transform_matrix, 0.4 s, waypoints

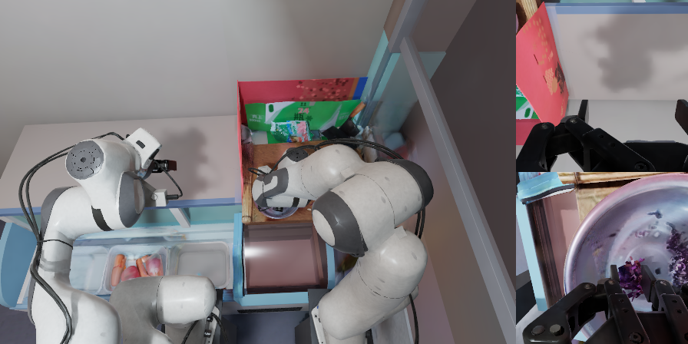R 388 -46 49, -4 16 -99, 99 -10 -5, 28. L 345 314 405, 48 0 -88, -3 100 -2, 87. Camera -102 -1 1136, 51 2 -86, 0 -100 -2
right matrix: 0.110 0.993 -0.037 0.388 0.982 -0.103 0.160 -0.046 0.155 -0.054 -0.987 0.049; gripper: 0.028
left matrix: -0.876 -0.034 0.481 0.345 -0.038 0.999 0.002 0.314 -0.481 -0.017 -0.876 0.405; gripper: 0.087

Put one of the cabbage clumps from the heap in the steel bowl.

right matrix: 0.107 0.994 -0.014 0.398 0.982 -0.103 0.160 -0.042 0.158 -0.031 -0.987 0.035
